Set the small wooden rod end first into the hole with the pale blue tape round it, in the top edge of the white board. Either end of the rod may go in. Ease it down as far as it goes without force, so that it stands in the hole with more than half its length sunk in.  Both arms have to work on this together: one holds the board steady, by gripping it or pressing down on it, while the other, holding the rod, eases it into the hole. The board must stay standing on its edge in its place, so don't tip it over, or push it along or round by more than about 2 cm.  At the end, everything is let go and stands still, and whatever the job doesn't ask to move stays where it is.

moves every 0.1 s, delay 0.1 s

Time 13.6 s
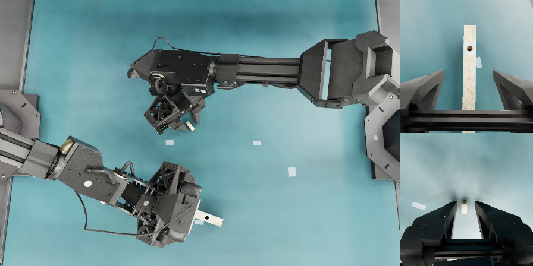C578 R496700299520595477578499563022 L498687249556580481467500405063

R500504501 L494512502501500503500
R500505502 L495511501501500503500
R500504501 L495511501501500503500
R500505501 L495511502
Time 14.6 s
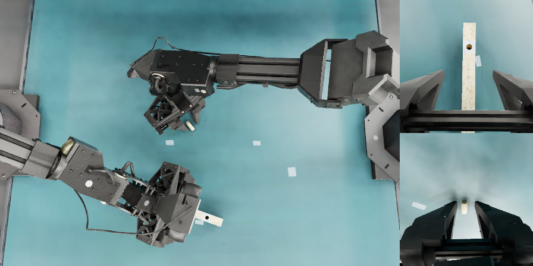C578 R496700299520595477578499563022 L498688249556581481467500405063

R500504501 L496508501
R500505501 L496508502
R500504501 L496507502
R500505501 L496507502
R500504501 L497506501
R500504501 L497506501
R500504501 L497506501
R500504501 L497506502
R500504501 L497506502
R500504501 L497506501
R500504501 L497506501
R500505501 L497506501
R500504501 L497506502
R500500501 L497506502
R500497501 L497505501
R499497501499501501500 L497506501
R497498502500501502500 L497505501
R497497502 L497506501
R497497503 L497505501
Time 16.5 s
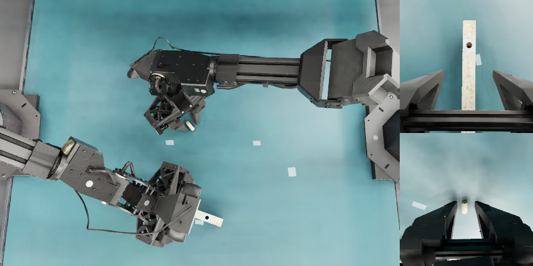C578 R496700299520595477578499562022 L497689249555581481467500405063

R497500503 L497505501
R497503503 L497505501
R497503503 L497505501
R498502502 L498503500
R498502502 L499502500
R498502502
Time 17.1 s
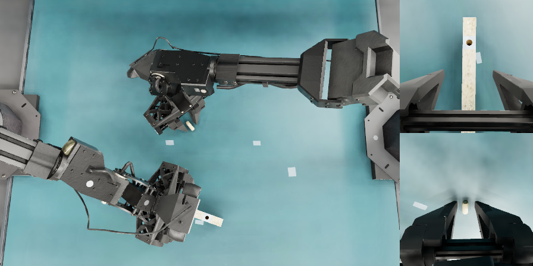C578 R496700299519595476578500562022 L497689249554582481467500405063

R498502502
R498502502
R498502502
R498502502
R498502502
R498502502
R498502502
R498502502
R498502502
R498502502
R498502502
R498502502
R498502502
R498502502
R498498503
R498494503
R498494503
R498495503
R498497503
R498499503
R498500503
R498502503
R498502503
R498502503
R498502503
R498502503
R498502503
R498502503
R498502503
R498502503
R498502503
R498502503
R498502503
R498502503
R498502503
R498502503
R498502503
R498502503500501501484 L500501500500500500460
R498502503500501501484 L500501500500500500460
R499502502500501501492 L500501500500500500460
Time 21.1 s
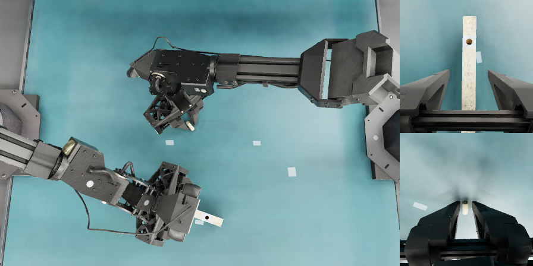C578 R496700299519595477578500562006 L497690249554582481467500406031

R499502501 L500501499500500500479
R499502501 L500500499500500500491
R499502502 L500500500500500500494
R499502502500500500506 L500500500500500500494
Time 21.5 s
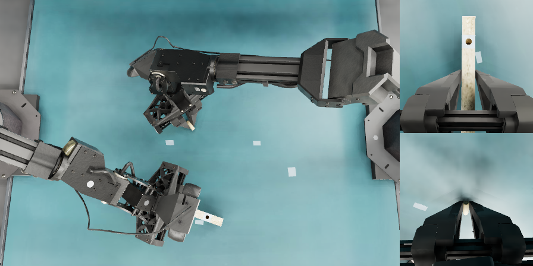C578 R496700299519595477578500562006 L497690249554582481467500406016

R499502502 L500500500500500500494
R499502502
R499502502
R499502502
R499502502
R499502502 L500500500500500500504
R499502502 L500500500500500500490
R499502502
R499502501 L500500500500500500504
R499502501
R499502502 L500500500500500500490
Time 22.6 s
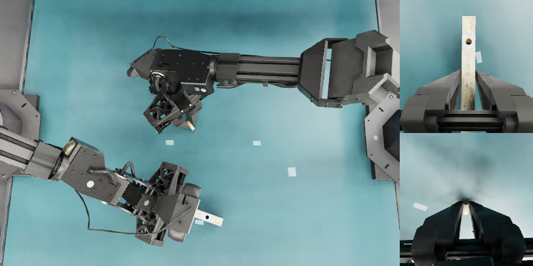C578 R496700299519595476578500562006 L497690249554582481467500406016

R499502502
R499502502 L500500500500500500504
R502499500500500506500
R504495498500499511500
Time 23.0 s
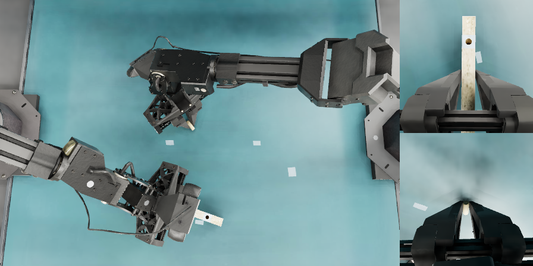C578 R496700299517596476578501562006 L497690249554582481467500406016

R507490495501497517500 L500500500500500500490
R510486491502496519500
R510481486503494522500 L500500499500500500504
R508476482504493523500
